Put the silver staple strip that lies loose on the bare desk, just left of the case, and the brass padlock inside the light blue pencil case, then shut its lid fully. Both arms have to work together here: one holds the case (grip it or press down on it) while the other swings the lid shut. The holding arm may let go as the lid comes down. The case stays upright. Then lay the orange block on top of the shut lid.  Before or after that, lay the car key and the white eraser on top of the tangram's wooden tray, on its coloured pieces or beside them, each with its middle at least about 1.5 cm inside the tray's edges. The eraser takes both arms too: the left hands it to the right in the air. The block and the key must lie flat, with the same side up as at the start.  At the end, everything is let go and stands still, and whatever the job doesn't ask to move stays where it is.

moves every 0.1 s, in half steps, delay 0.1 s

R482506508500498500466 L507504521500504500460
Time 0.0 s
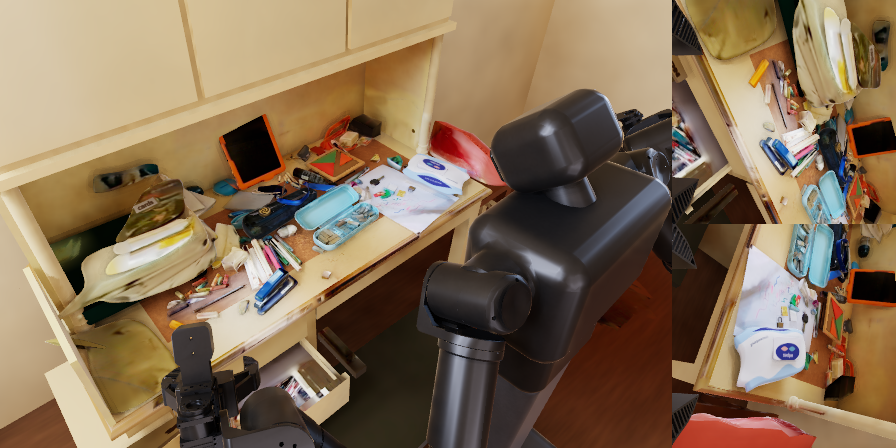C541 R640681525427558537547502588094e701684436 L456679366485557581598500519095e537686313

R461512515499496498466 L512510541500506500460
R430520525498492496471 L523518575499512498460
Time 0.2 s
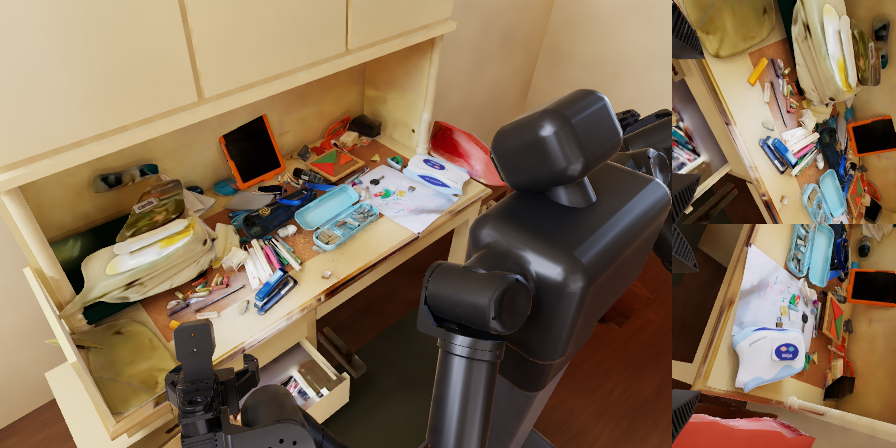C541 R639681525427558537547502588090e701684436 L456679367485557581598500518090e537686313

R408524535500490496486 L531524598499518498474e495488489
R392528538498488496500 L538528614497522499489e489484490
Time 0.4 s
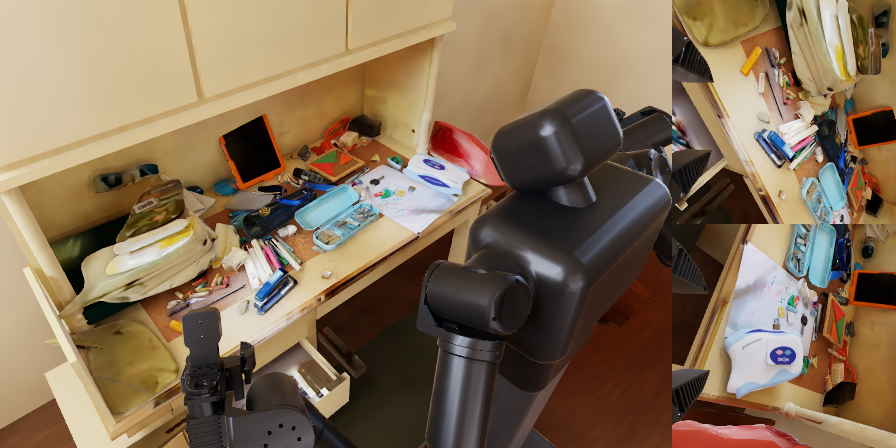C541 R633683528428559536545502589063e701685442 L458681374488558581599500515058e537687314

R386530540498488496500 L540534614495522498500
R382532540498486496500e468492604 L543532621497522497500
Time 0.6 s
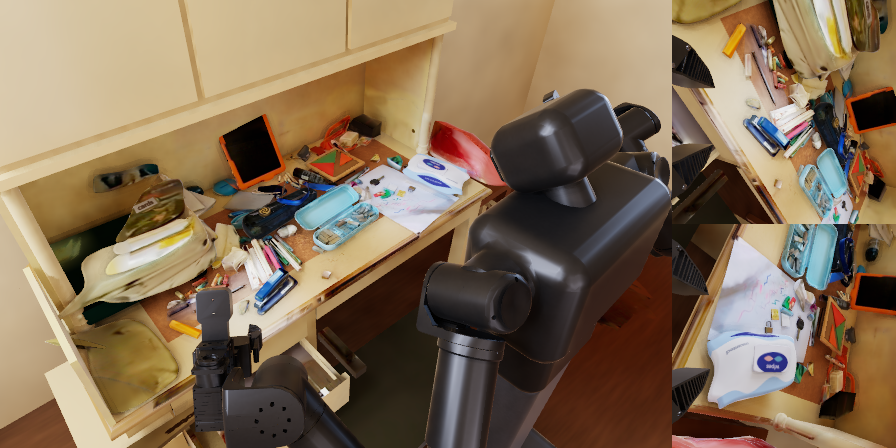C541 R622686532428560533542501591061e699685452 L461684385494558581600500508048e535685313

R382532540498486495500e463486602 L542528622499522498500
R385532543498488495500 L542528623499522498500
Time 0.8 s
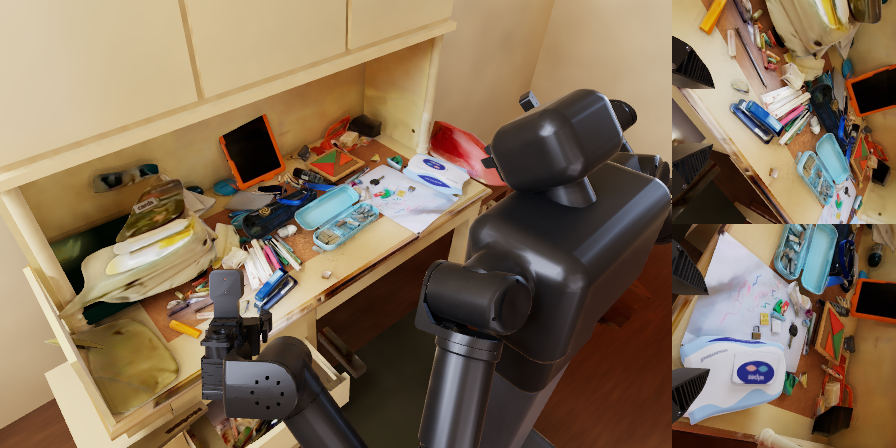C541 R607690538427562529537500593061e694685466 L466688401502559581600499499047e531686316

R385532541498488496500 L540528622499522498500
R385532541498486496500 L542528622497524499500
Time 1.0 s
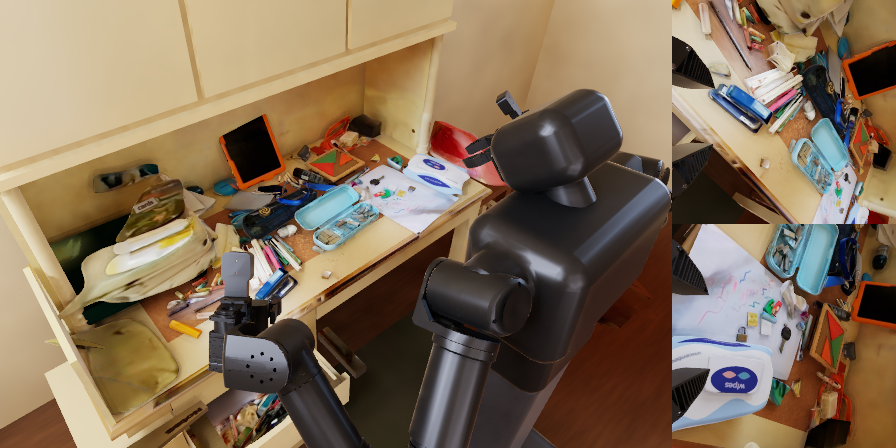C541 R596694543427564526534500594061e689683475 L470691413508559580600499491047e526686319

R383532542498488495500 L542530622497522499500
R384532545499488494500 L540528622499522498500
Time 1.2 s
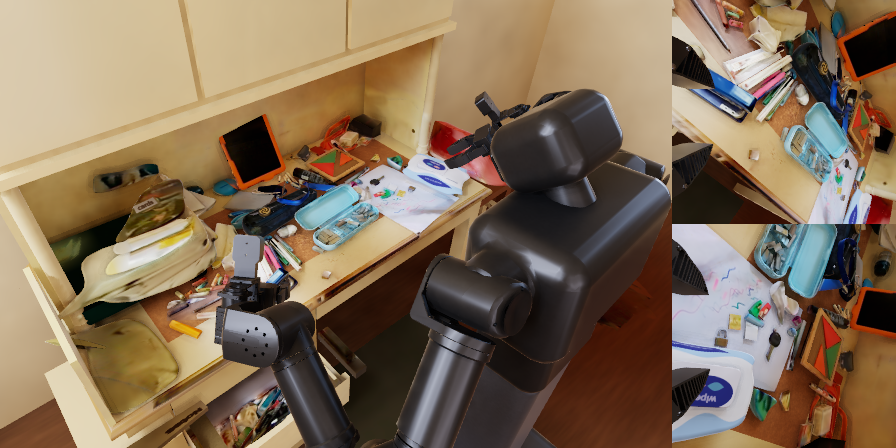C541 R587696545427564523530500595061e684683482 L473693422513560579599498485047e522686323

R384530544499488494500e421470573 L540528622498522496500
R389536546499490494500 L539528621497522499500
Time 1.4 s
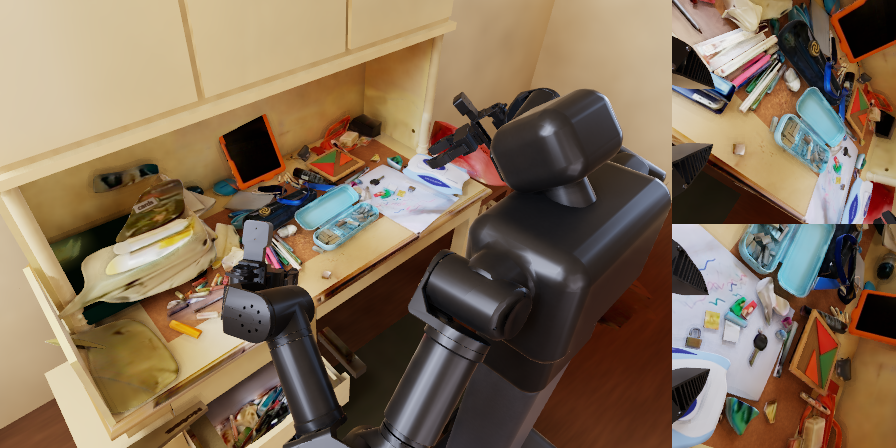C541 R572700551428566519525500597061e674680491 L478697438521560577597497476047e514686330

R388538544498488495500 L539528621497522499500
R395552539498488495500 L537530621497522499500
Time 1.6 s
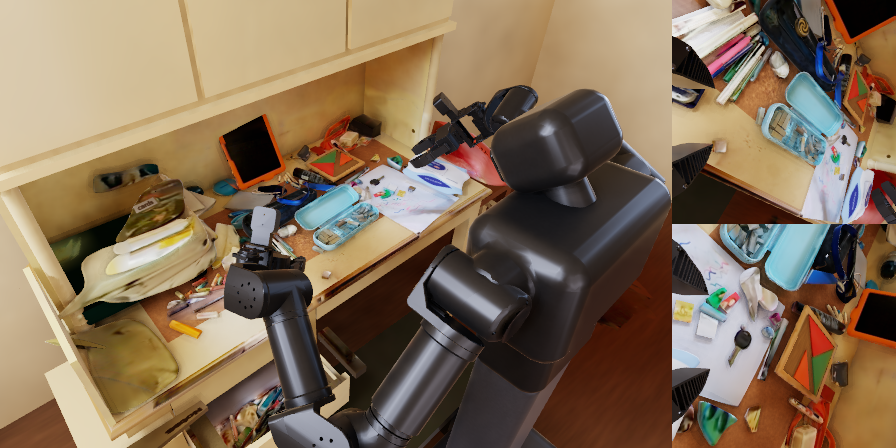C541 R561704556428568516522500598061e665677497 L482700450527561575595496469047e509686338

R401564538499488494500 L537532621499522498500
R428572526498490495500 L536546613499520498500
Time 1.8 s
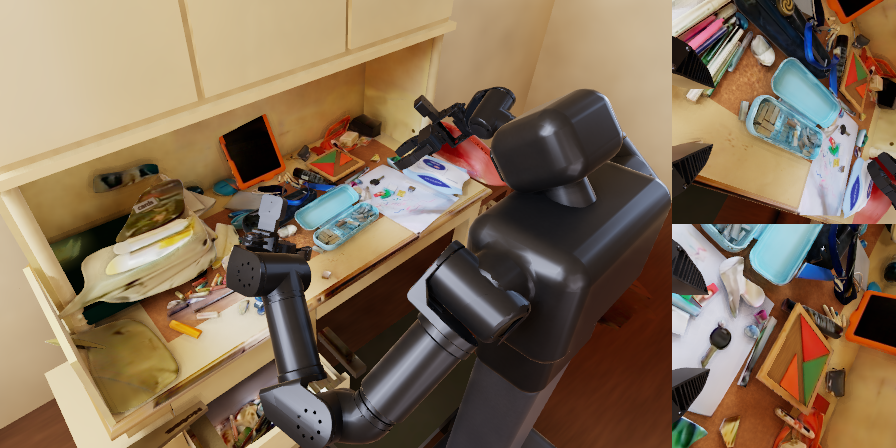C541 R550709560429569513517499598061e655676501 L485703462533561572592496462047e505686348

R451570518498494496500 L534562605497520499500
R475552513 L526570578497518499500
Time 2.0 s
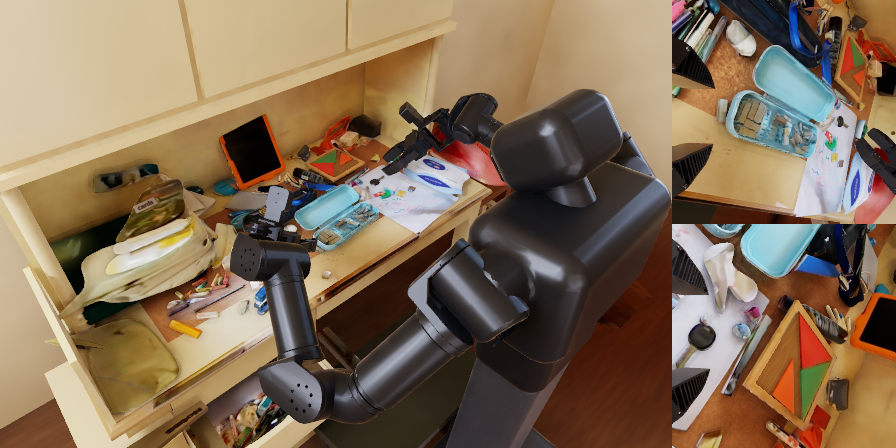C541 R543717563429570510514500599061e648675502 L489709474538561569589495455047e503686358

R485532505 L518568554497514499500
R493512503 L506550528497506499500
